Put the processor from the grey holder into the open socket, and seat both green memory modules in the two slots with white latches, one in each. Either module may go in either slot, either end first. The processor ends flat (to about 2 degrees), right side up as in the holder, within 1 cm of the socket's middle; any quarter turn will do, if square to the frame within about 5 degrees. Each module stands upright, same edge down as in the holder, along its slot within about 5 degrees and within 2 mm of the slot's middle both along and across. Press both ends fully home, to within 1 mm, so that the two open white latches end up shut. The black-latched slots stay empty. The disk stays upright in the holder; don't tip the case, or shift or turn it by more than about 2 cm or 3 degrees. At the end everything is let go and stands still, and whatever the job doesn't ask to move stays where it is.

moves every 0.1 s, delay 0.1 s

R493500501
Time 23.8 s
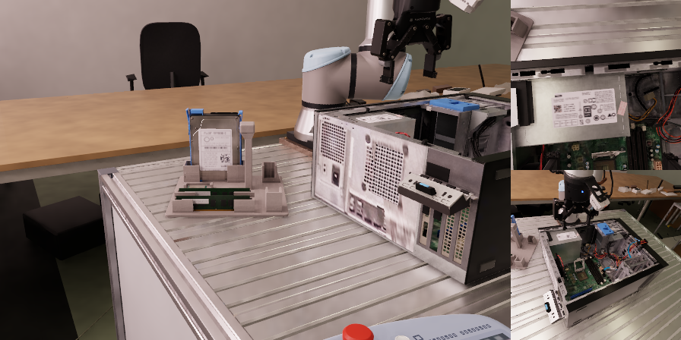C519 R567531460503600508592494540083

R487500502
R468501504500501500500
R454501505499503500500
R436502507499506501500
R429502508498508501500
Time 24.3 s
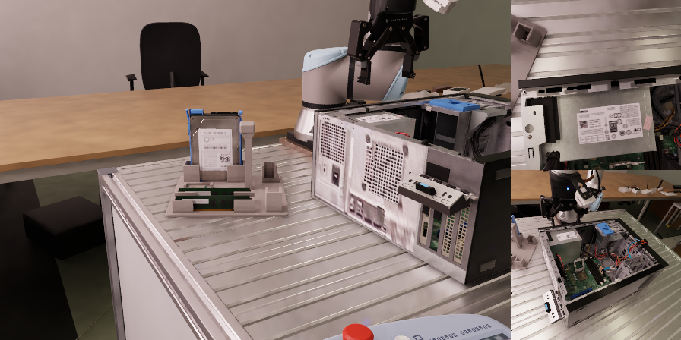C519 R552531462503600507593494537083

R424502509498510502500
R423502509498511501500
R424502508498512502500
R423502508498513502500
R424504508498513502500
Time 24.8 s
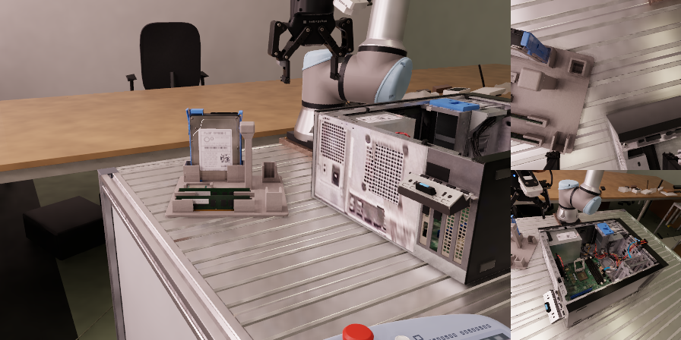C519 R518532466502600504598498520083

R423506509498512501500
R424509508498511501500
R425511508498510501500
R432512507498508501500
R439511507499505501500
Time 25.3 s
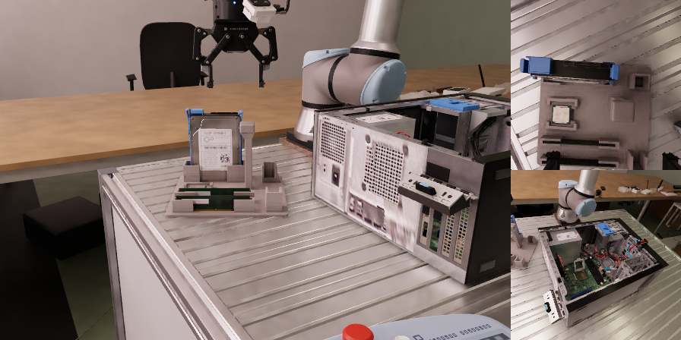C519 R484536469500600501600499503083

R458508504
R471505503
R487502501
R494501500
R499500499
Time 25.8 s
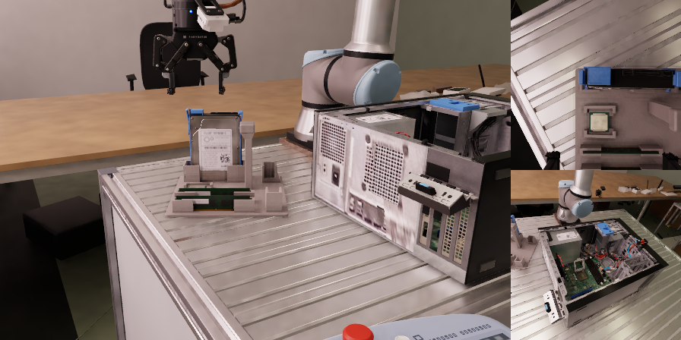C519 R472539471500600501600500501083

hold
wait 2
R499505500500500500465
R498511500500500500465
R497528500500500500466
R496540500500500500480
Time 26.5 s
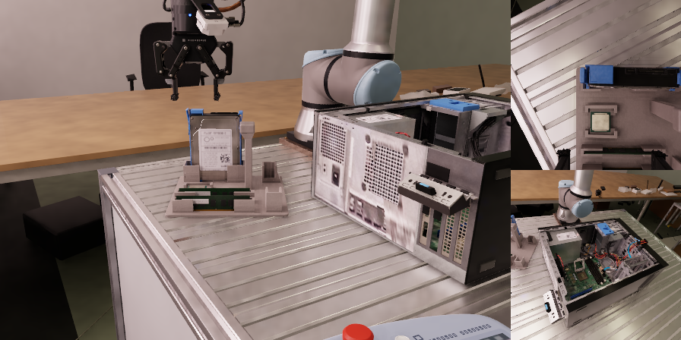C519 R472542470500600500600500501054

R496557501500499500494
R496564501
R498562501
R499554500
R500537500
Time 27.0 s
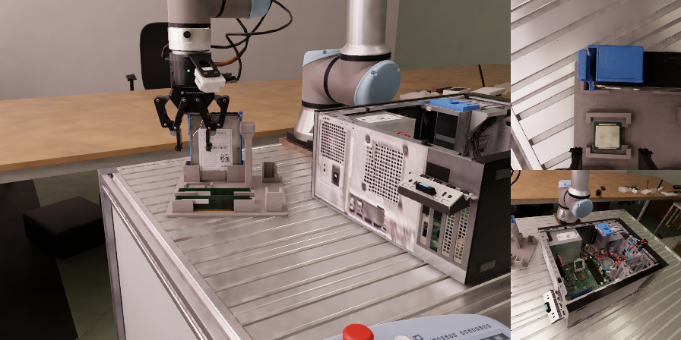C519 R470568470499600500600501502048

R501526501
R501511501
R501505501
hold
hold
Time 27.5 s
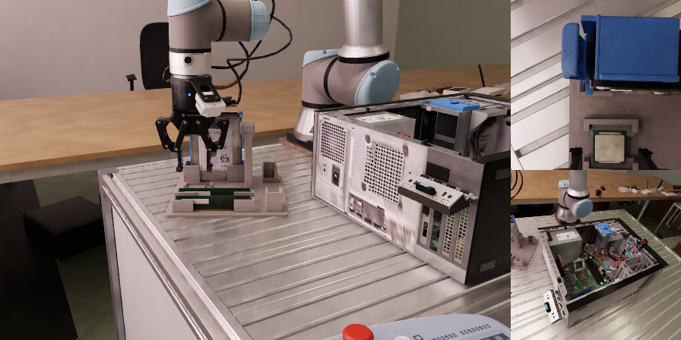C519 R470574470500600500600500502048

R501505500
R501509500
R501517499
R501522499
R502522499
R502517500
R501511500
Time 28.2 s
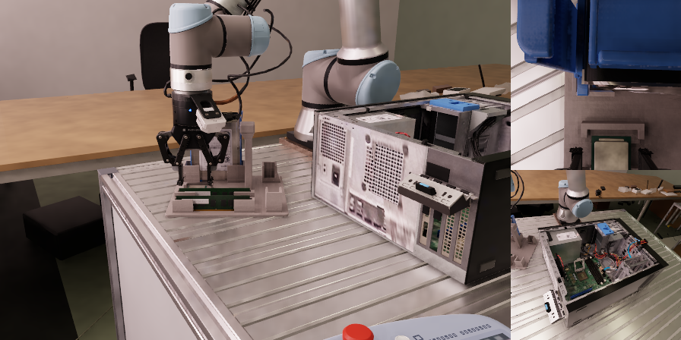C519 R470582470500600500600500502048

R501509500
R501506500
R501504501
R500502501500500500460
R500501501500500500460
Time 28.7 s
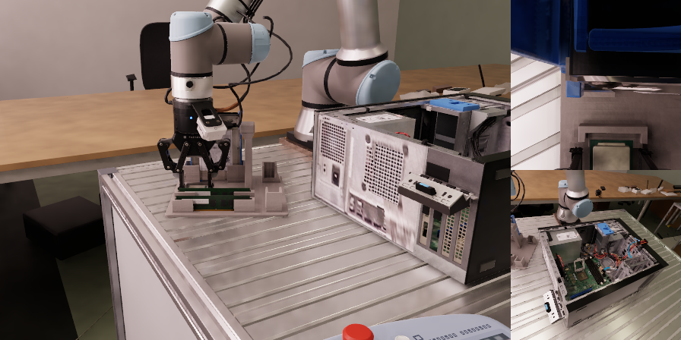C519 R470585470500600500600500502047

R500501500500500500460
R501500500500500499463
R501500500500500499463
R501500500500500499463
hold
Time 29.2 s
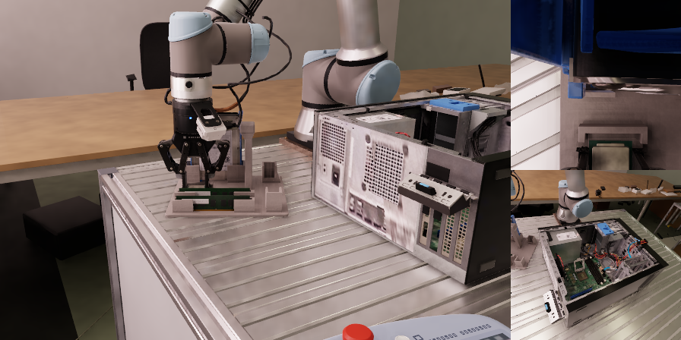C519 R470585470500600500600500502037

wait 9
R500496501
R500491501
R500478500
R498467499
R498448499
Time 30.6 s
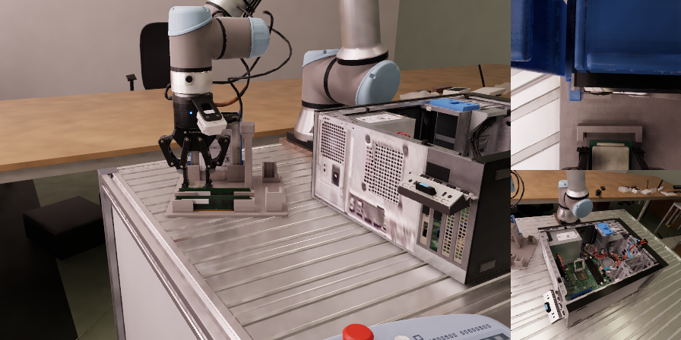C519 R471579470501600501600499502027

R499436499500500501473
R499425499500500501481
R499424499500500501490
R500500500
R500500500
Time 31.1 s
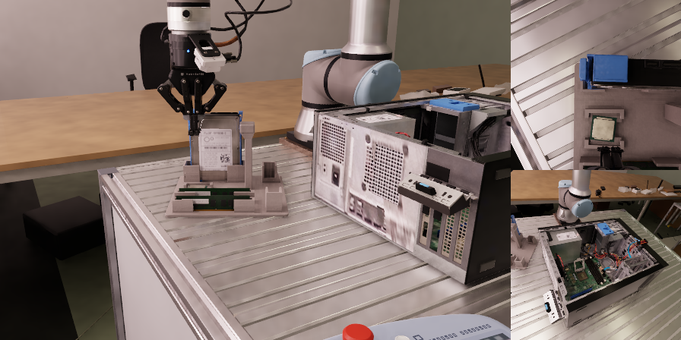C519 R470551470500600500600500502000

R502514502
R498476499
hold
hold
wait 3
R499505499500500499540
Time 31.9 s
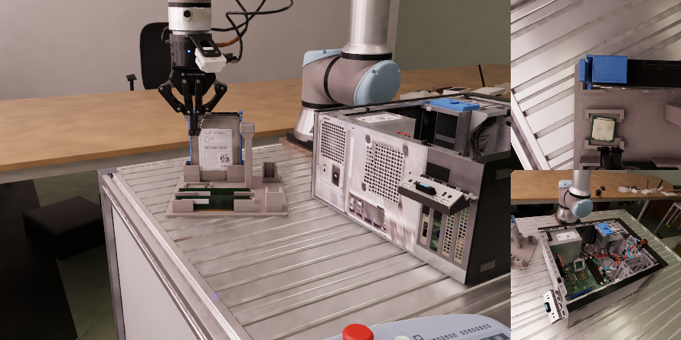C519 R471555470500600501600500502000

R498510498500500499540
R498523499500500500540
R499531499500500500535
R501539501500500500524
R501538500500500500512
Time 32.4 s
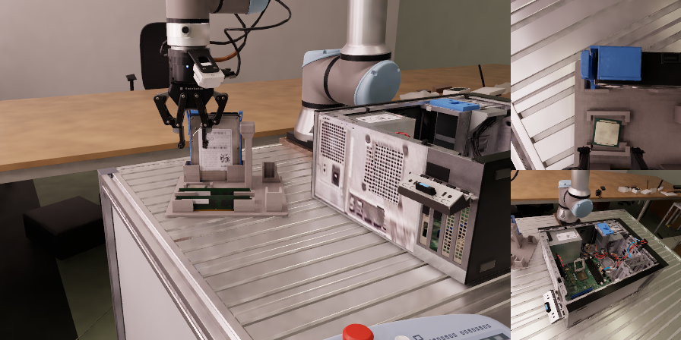C519 R470565470501600501600499502046

R502530500
R502522500
R502511500
R501506500
hold
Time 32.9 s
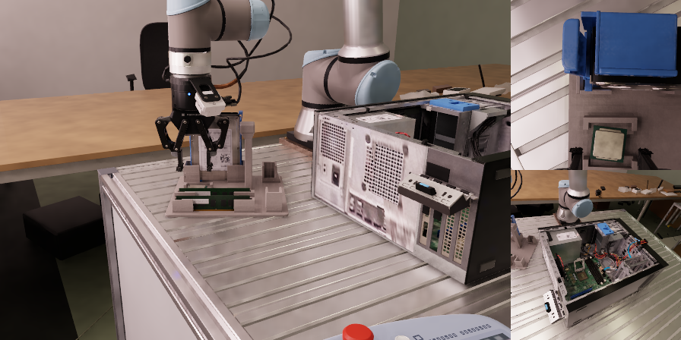C519 R470574470500600500600500502048

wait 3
R501504500
R501509500
R501518501
R501523501
R501522501
R501517501
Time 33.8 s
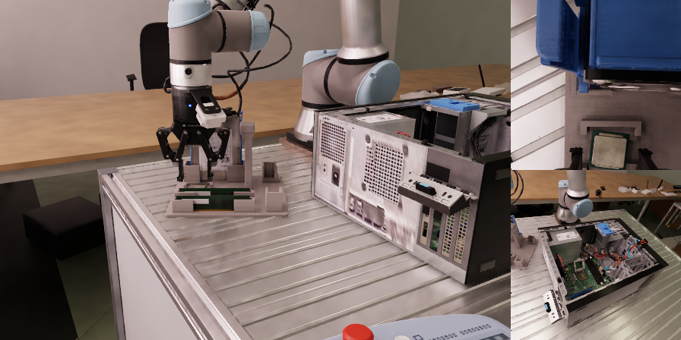C519 R470581470500600500600500502048

R501511500
R501509500
R501506500
R501504501
R501502501500500499460
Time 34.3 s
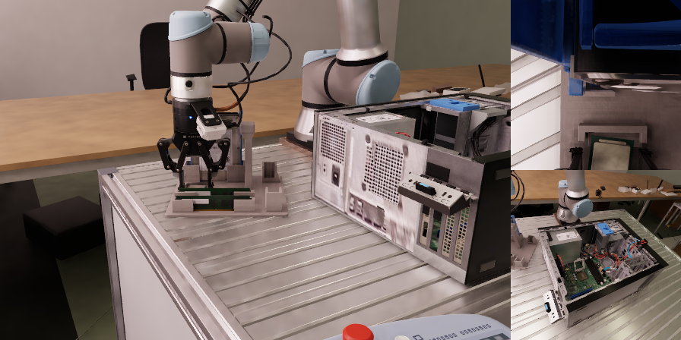C519 R470585470500600500600500502048

R500501501500500499460
R500501500500500500460
R500500500500500500462
R500500500500500500462
R501501501500500499462
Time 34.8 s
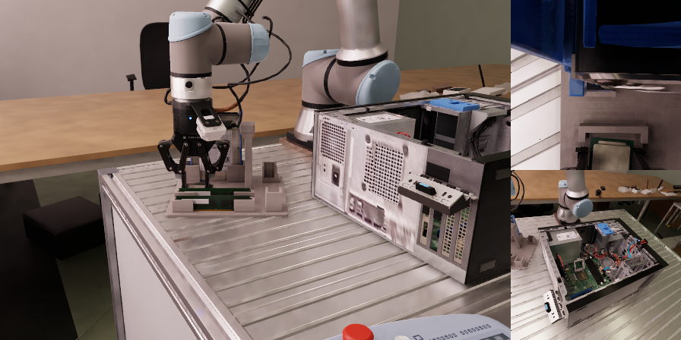C519 R470585470500600500600500502038

hold
hold
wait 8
R500500500500500500514
hold
hold
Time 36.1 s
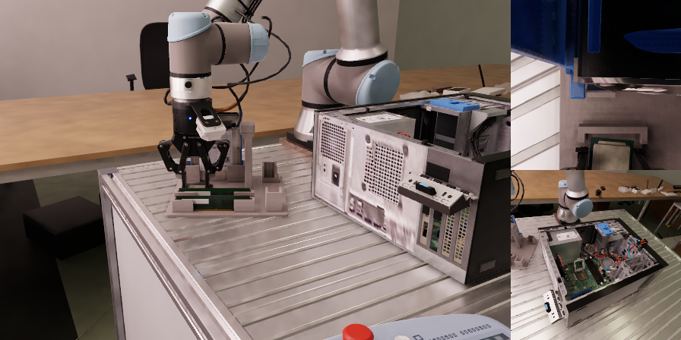C519 R470585470501600500600499502042

R500500500500500500496
R500500500500500500489
R500500500500500500489
hold
hold
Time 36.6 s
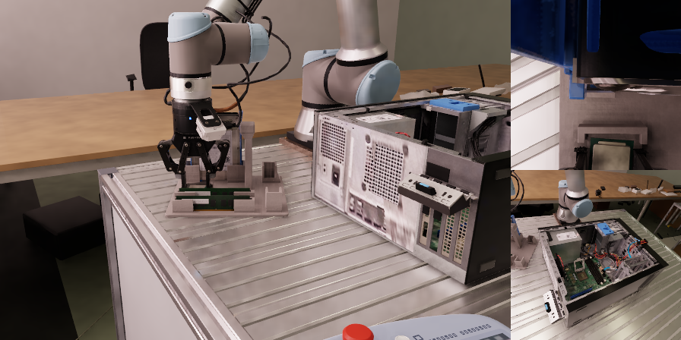C519 R470585470501600500600499502040

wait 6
R501500500
R502500500
R502500500
R502500500
R502499499
R502499499
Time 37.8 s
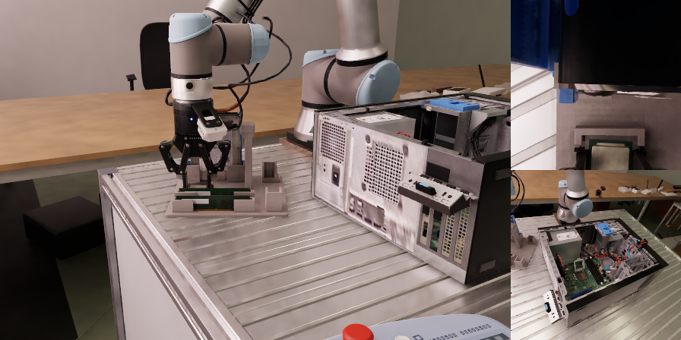C519 R471585470501600500600499502040

R501499499500500501460
R500499500500500501460
R500499500500500501461
R500499500500500500463
R500500500500500500463
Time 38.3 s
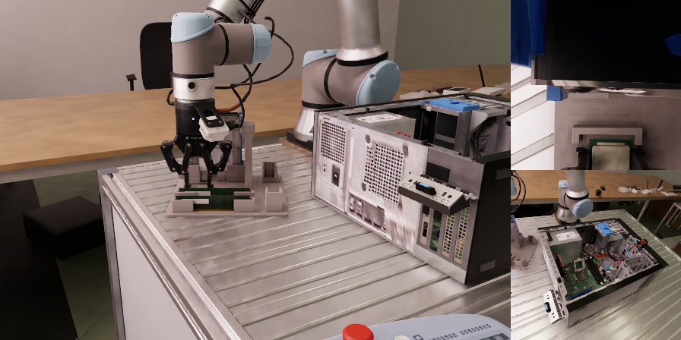C519 R472585470500600500600500502037

R500500500500500500463
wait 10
R500495500
R500491500
R500478500
R499468499
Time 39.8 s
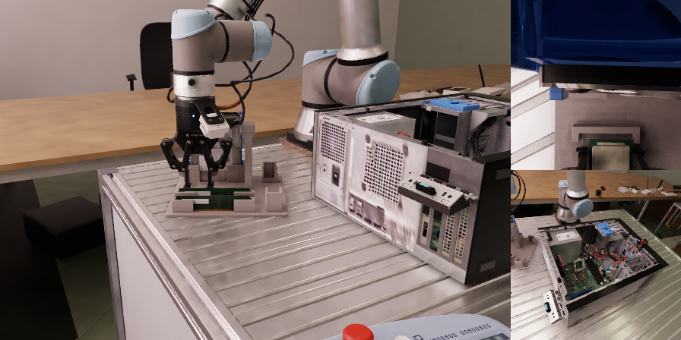C519 R472582470501600501600499502037

R499449499
R499437499
R499427500
R499425500
R507426498
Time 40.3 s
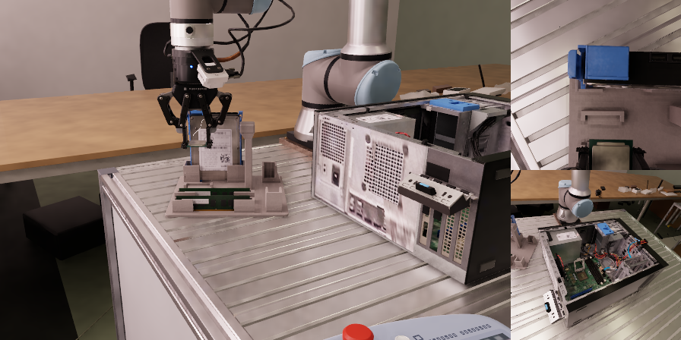C519 R472555470500600501600500502037

R515428495
R539449488500499500490
R556468483500498500490
R572490480500495500490
R572497480500492500490
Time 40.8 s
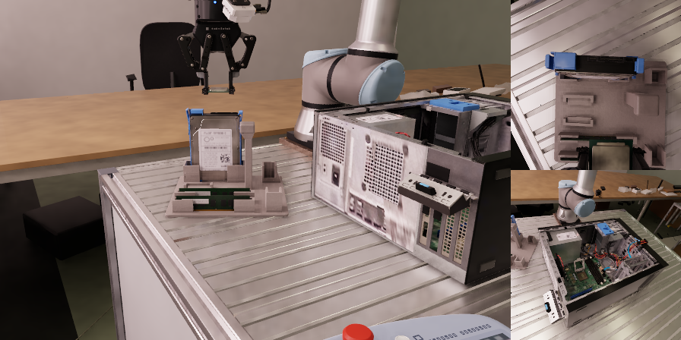C519 R489534465500600500600500504037

R573502480500489500490
R572501480500488500490
R573501480500488500490
R573501480500487500490
R573502480500487500490
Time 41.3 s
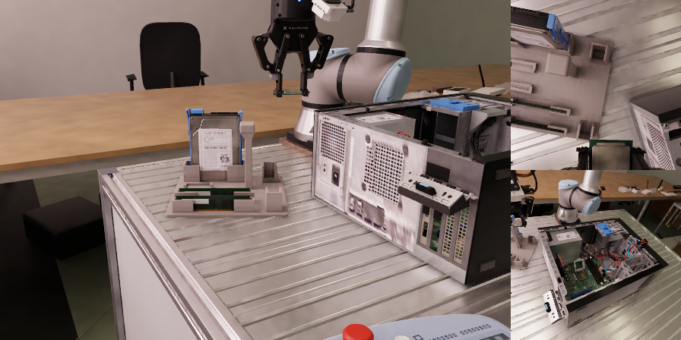C519 R522534456500600500597500522037

R573502480500486500490
R573501479500487500490
R573501479500487500490
R572501479500488500490
R572502479500489500490
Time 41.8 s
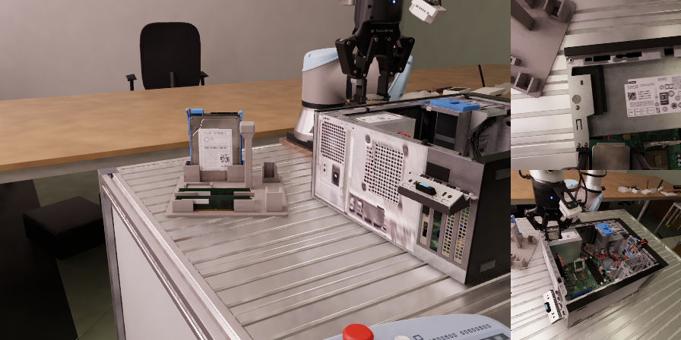C519 R555535447500600500591500542037

R565501481500492500490
R559502483500494500490
R540501488
R528501492
R511500496
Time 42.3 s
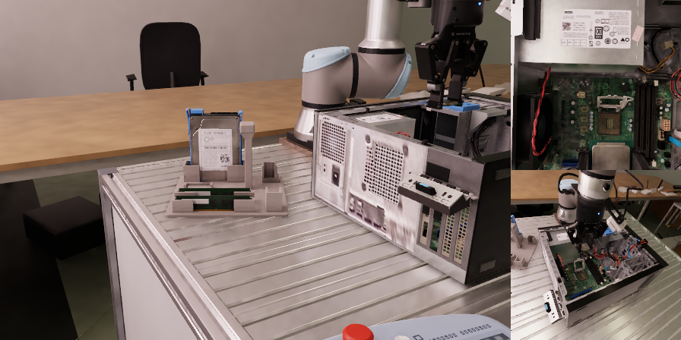C519 R578536440500600500587500550037

R505500498
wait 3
R500506500
R501512500
R501528501
R502540502
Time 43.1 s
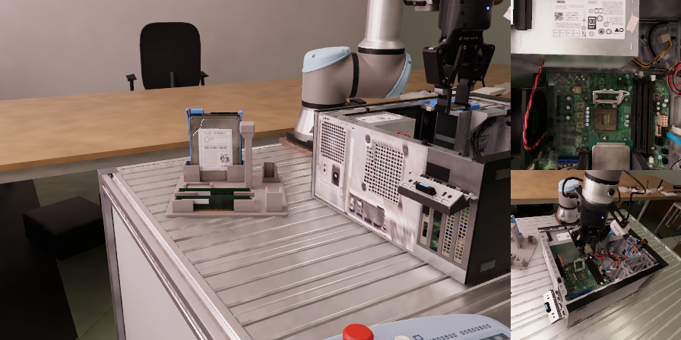C519 R580539440500600500587500550037

R502557503
R502564502500501500490
R501566502
R500561501
R500547501
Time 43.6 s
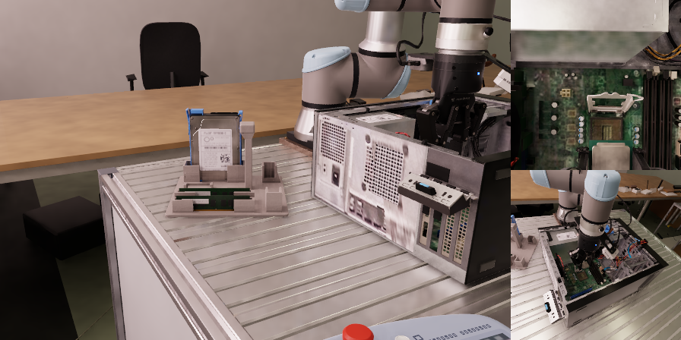C519 R580566441500600500587500549037

R500536501
R500522501
R500517501
R501508500
R501504500
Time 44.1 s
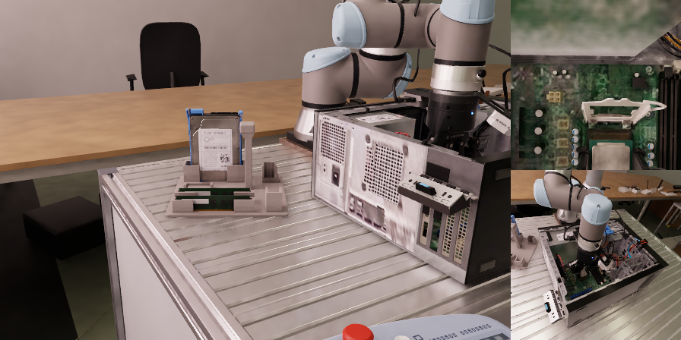C519 R580577441500600500587500549037

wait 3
R500502500
R500503500
R500506500
R500508501
R500508501
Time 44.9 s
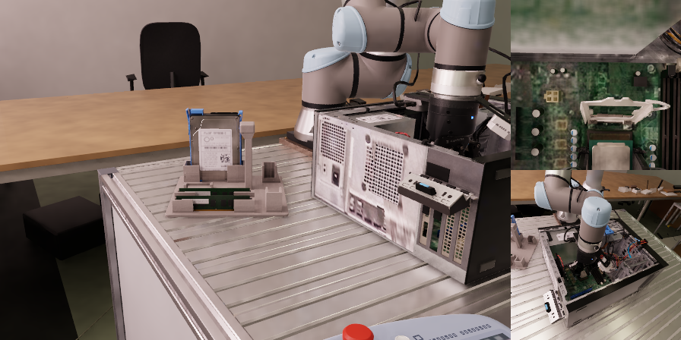C519 R580579440500600500587500549037

R500506501
R500504501
R500504501
R500503500
R500502500
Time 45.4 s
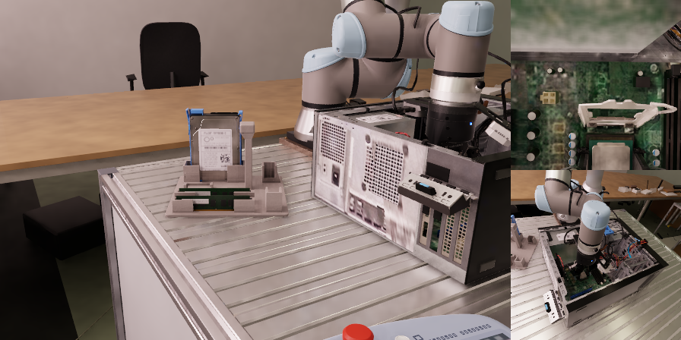C519 R580581441500600500587500549037

hold
hold
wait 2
R500500500500500500514
R500500500500500500506
R500500500500500500506
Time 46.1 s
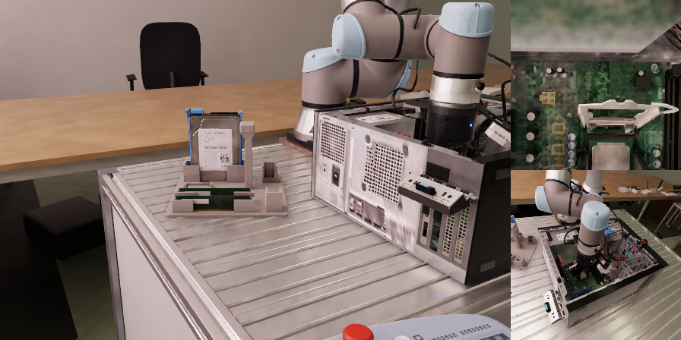C519 R580581441500600500587500549041

hold
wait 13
R500495500
R500491500
R500476500
R500465500
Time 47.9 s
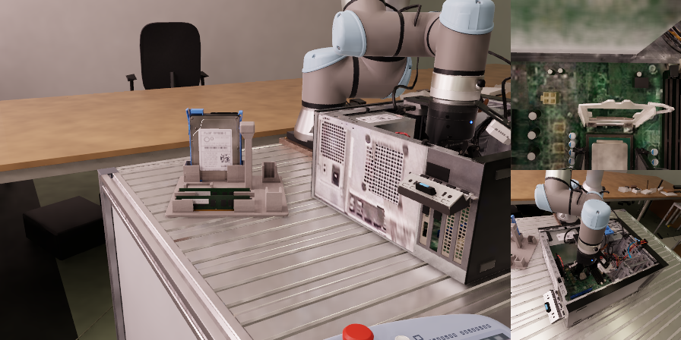C519 R580578441500600500587499549043

R500445499500500500481
R500435499500500500481
R498426499500500500482
R496426500
R486436501500504500500
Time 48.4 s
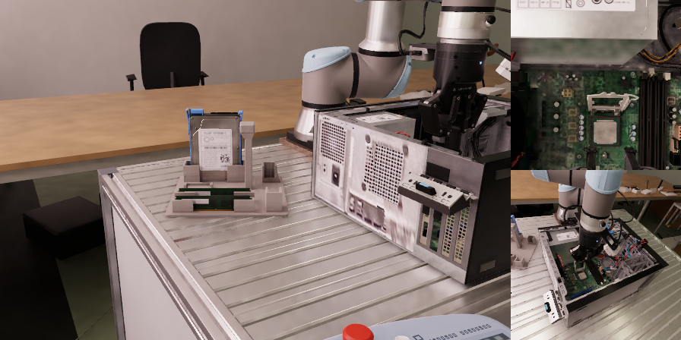C519 R580550441500600501587499549024

R478446501500507500500
R464465503500515500500
R457475503500520500500
R451489504500526500500
R451495505500528500500
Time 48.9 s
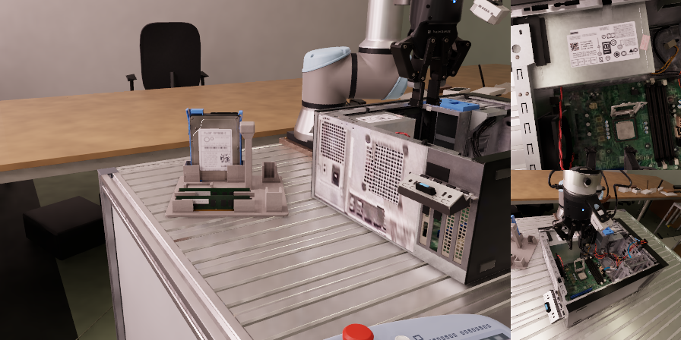C519 R564534442500600501596499527024

R450499505500531500500
R449500505500533500500
R449500504500536500500
R450500505500537500500
R450500505500538500500
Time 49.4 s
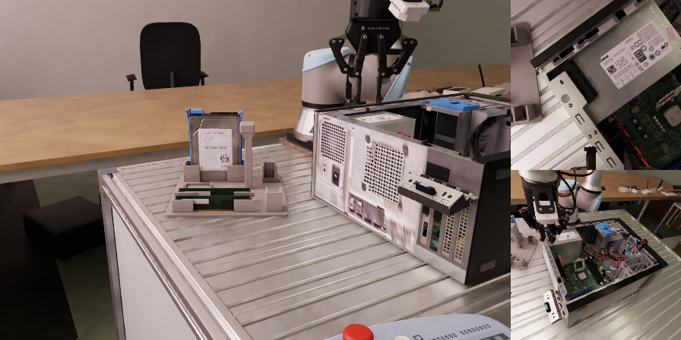C519 R541534443500600500597500475024

R450500505500538500500
R450500505500538500500
R450500505500538500500
R449500504500537500500
R449500504500536500500
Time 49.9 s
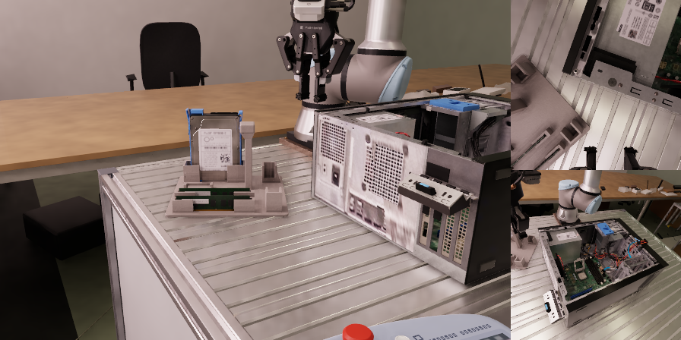C519 R518534445500600500566500425024

R450500504500534500500
R450500504500533500500
R450500504500531500500
R449500504500529500500
R451507504500525500500
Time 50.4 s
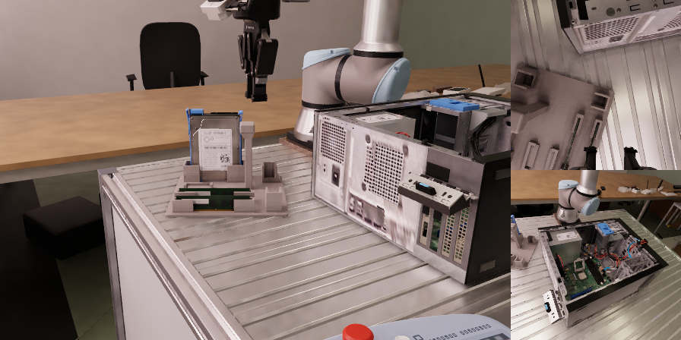C519 R496534447500600500521500402024

R453513503500521500500
R465534502500513499500
R475549501500506499500
R490560501
R496557501
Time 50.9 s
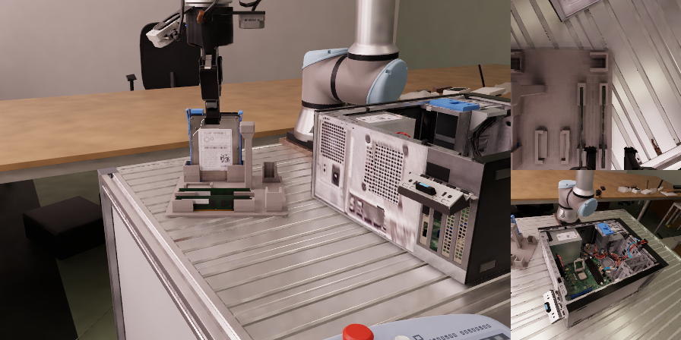C519 R481549448501600500502500400024

R501542501
R501528500
R501512500
R501506500
hold
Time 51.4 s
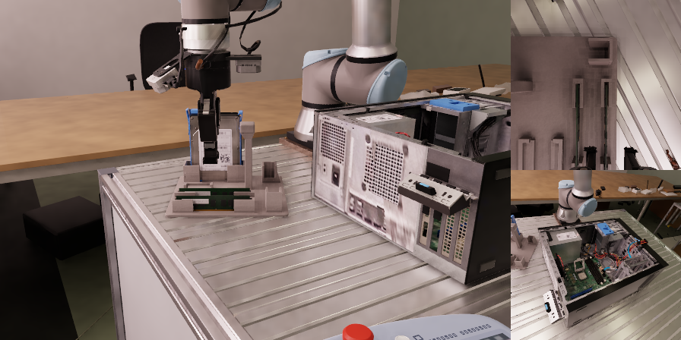C519 R481561448501600500502500400024

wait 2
R501505500
R501510500
R501523500
R501533499
R501539500
R501537500
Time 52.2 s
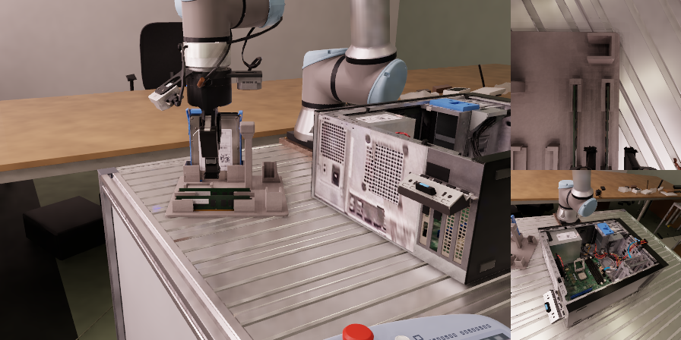C519 R481572448501600500502500400024

R500527500
R500519500
R500512500
R501511500
R500507500500500501476
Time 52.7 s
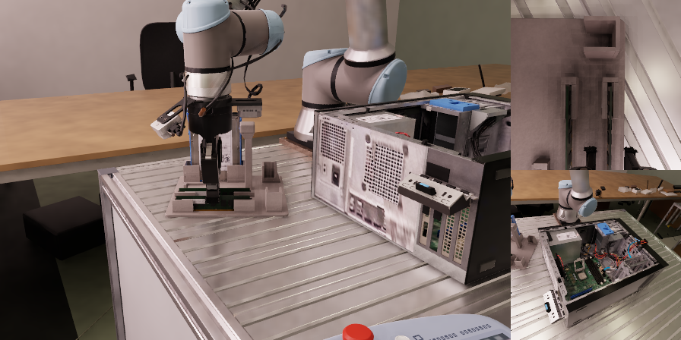C519 R481580448501600500502500400024

R501503500500500501476
R500500501500500500477
R500500500500500500491
hold
hold
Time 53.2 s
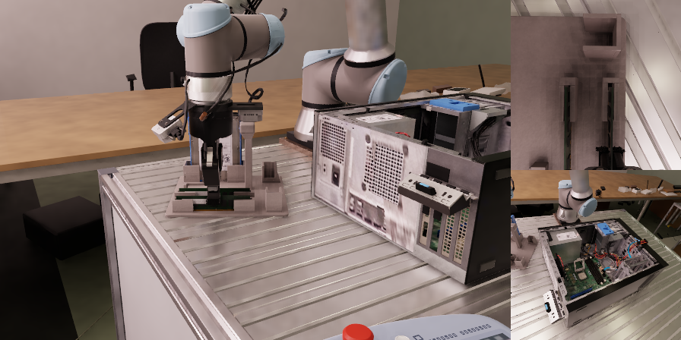C519 R481581448500600500502500400003

hold
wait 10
R500494500
R500487500
R500476500
R499469499
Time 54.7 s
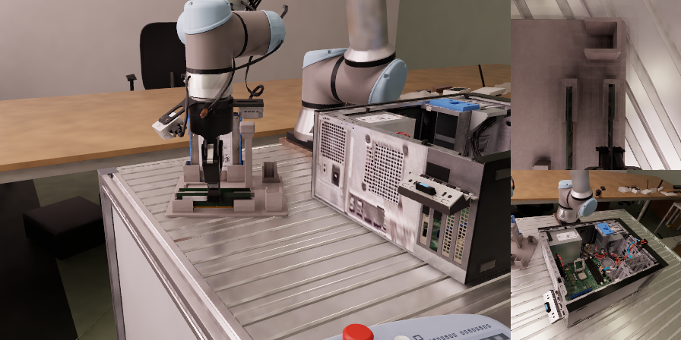C519 R481578448500600501502501400003

R499452499
R498440499
R498428499
R499425499
R504424499
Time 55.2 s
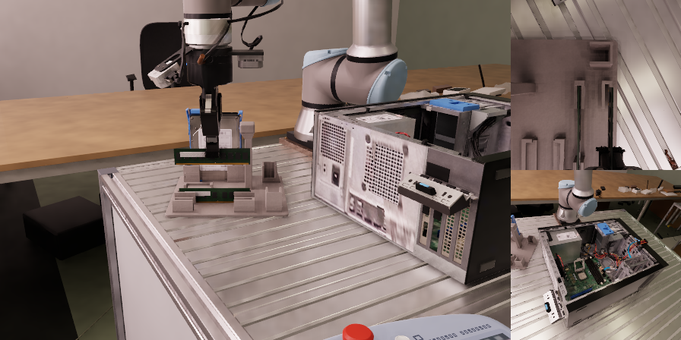C519 R481552448500600501502501400003

R508425499
R525446500500497500497
R538466500500494500497
R549488501500486500497
R547495501500481500497
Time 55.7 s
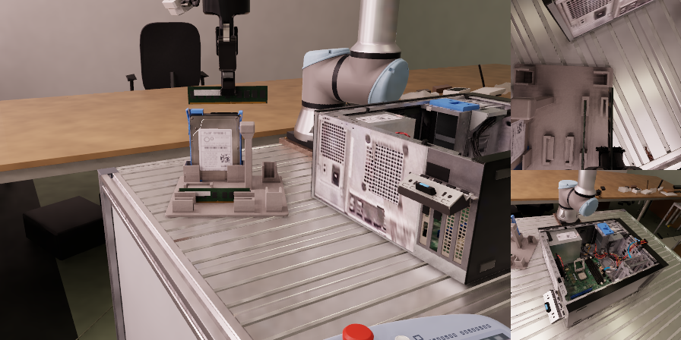C519 R493531448501600501509501400003

R547499502500475500497
R547499501500472500497
R548498502499468500497
R547499501499467500497
R547499502499465500497
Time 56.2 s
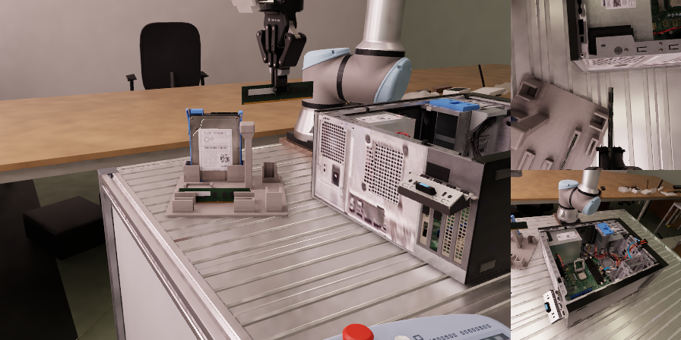C519 R514531449501600501551500414003

R547499501500463501497
R547499502500461501497
R547499501500461501497
R547499501499462500497
R547498501499462500497
